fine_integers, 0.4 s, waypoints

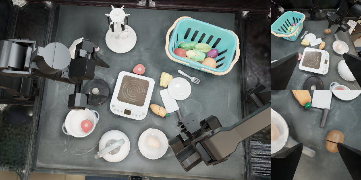R -151 -184 76, 21 10 -97, 52 -85 3, 67. L -16 110 296, -4 -77 -64, -100 5 0, 86. Camera -169 13 908, 21 1 -98, 3 -100 0
-15053,-18415,7647,-29624,-8446,-3659,6736,-1583,10959,29642,16538,-17284,7732,8600

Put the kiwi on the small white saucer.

-12825,-22247,6099,-30206,-5564,-4175,6691,-1583,10962,29623,16540,-17271,7734,8600
